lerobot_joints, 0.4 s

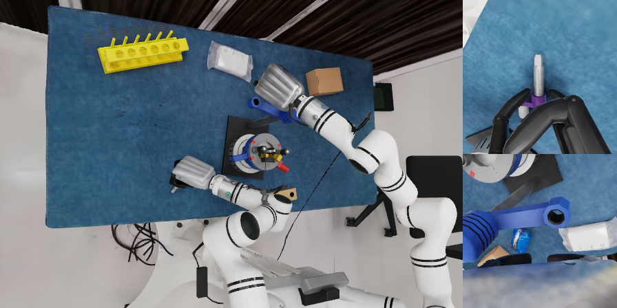R joints 96 -97 68 -44 64 43 153, 564 61 250, 9 -34 -93, 53 81 -25, 18, tips -10 99 115, -28 114 144, -26 72 85, -38 80 64, -56 81 57. L joints -76 -114 -29 -70 -41 105 64, 330 233 21, -6 -18 -98, 68 71 -17, 25, tips 23 96 111, 48 122 136, 41 79 83, 54 82 67, 68 86 54. Camera 345 507 967, 6 -42 -91, -1 -91 42
{"right_j1.pos": 95.6, "right_j2.pos": -97.0, "right_j3.pos": 68.0, "right_j4.pos": -43.8, "right_j5.pos": 63.9, "right_j6.pos": 42.8, "right_j7.pos": 152.9, "right_grip.pos": 18, "right_thumb_x.pos": -10.0, "right_thumb_y.pos": 99.0, "right_thumb_z.pos": 114.6, "right_index_x.pos": -28.2, "right_index_y.pos": 114.2, "right_index_z.pos": 143.6, "right_middle_x.pos": -25.9, "right_middle_y.pos": 71.6, "right_middle_z.pos": 85.4, "right_ring_x.pos": -37.6, "right_ring_y.pos": 79.9, "right_ring_z.pos": 64.4, "right_little_x.pos": -55.7, "right_little_y.pos": 81.0, "right_little_z.pos": 57.0, "left_j1.pos": -75.8, "left_j2.pos": -114.2, "left_j3.pos": -29.4, "left_j4.pos": -70.4, "left_j5.pos": -41.0, "left_j6.pos": 105.1, "left_j7.pos": 64.1, "left_grip.pos": 25, "left_thumb_x.pos": 23.1, "left_thumb_y.pos": 96.1, "left_thumb_z.pos": 110.8, "left_index_x.pos": 47.7, "left_index_y.pos": 122.3, "left_index_z.pos": 135.9, "left_middle_x.pos": 40.6, "left_middle_y.pos": 79.3, "left_middle_z.pos": 83.0, "left_ring_x.pos": 53.7, "left_ring_y.pos": 82.0, "left_ring_z.pos": 66.9, "left_little_x.pos": 68.0, "left_little_y.pos": 85.6, "left_little_z.pos": 54.2}

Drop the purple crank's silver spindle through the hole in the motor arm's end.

{"right_j1.pos": 95.6, "right_j2.pos": -97.0, "right_j3.pos": 68.0, "right_j4.pos": -43.8, "right_j5.pos": 63.9, "right_j6.pos": 42.8, "right_j7.pos": 152.9, "right_grip.pos": 24, "right_thumb_x.pos": -9.9, "right_thumb_y.pos": 99.2, "right_thumb_z.pos": 114.2, "right_index_x.pos": -28.2, "right_index_y.pos": 113.8, "right_index_z.pos": 143.4, "right_middle_x.pos": -25.8, "right_middle_y.pos": 71.6, "right_middle_z.pos": 85.4, "right_ring_x.pos": -37.6, "right_ring_y.pos": 79.9, "right_ring_z.pos": 64.4, "right_little_x.pos": -55.7, "right_little_y.pos": 81.0, "right_little_z.pos": 57.0, "left_j1.pos": -75.8, "left_j2.pos": -115.8, "left_j3.pos": -28.7, "left_j4.pos": -68.3, "left_j5.pos": -40.6, "left_j6.pos": 103.8, "left_j7.pos": 63.9, "left_grip.pos": 31, "left_thumb_x.pos": 23.1, "left_thumb_y.pos": 96.1, "left_thumb_z.pos": 110.8, "left_index_x.pos": 47.7, "left_index_y.pos": 122.1, "left_index_z.pos": 135.9, "left_middle_x.pos": 40.6, "left_middle_y.pos": 79.3, "left_middle_z.pos": 83.0, "left_ring_x.pos": 53.7, "left_ring_y.pos": 82.0, "left_ring_z.pos": 66.9, "left_little_x.pos": 68.0, "left_little_y.pos": 85.6, "left_little_z.pos": 54.2}
